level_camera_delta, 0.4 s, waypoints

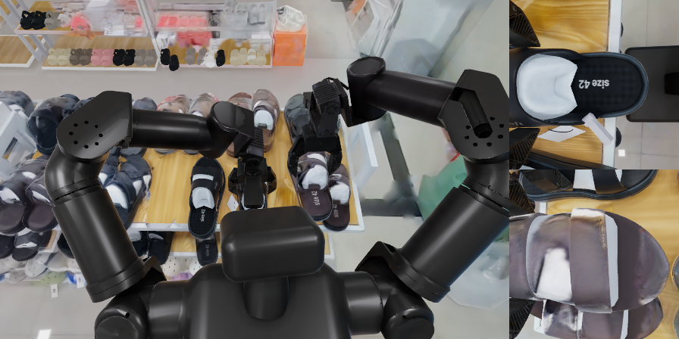R 163 696 392, 2 96 -27, 100 0 5, 90. L -7 791 384, 0 100 0, -100 0 -3, 92. Camera 845, 0 86 51, 100 0 0

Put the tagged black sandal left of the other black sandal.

R500500500500500500470 L500480499500500500468
